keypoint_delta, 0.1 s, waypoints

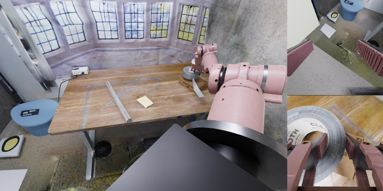R 438 595 961, 32 79 52, 85 0 -53, 34. L -719 734 31, -52 69 51, 71 1 71, 81. Base. Head -45 41. Camera 724, 0 66 75, 100 0 0

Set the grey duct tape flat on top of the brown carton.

R514498501523500488486500510 L500500500500500500500500500 B500500499 E500500
